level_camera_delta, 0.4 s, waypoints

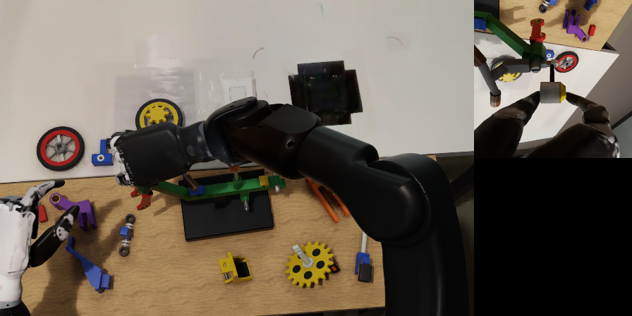R -150 842 299, -41 87 27, -87 -28 -40, 25, tips 15 88 169, 14 130 189, 6 91 124, -8 97 116, -31 110 118. L -245 816 248, 68 25 69, -28 -78 55, 38, tips -12 92 164, -12 152 170, -3 110 116, 11 112 111, 35 114 109. Camera 1118, 0 94 35, 100 0 0

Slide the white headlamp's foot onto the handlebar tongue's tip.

R503500501499498503475t500500500i500500500 L500500500500500500507t500500500i500500500
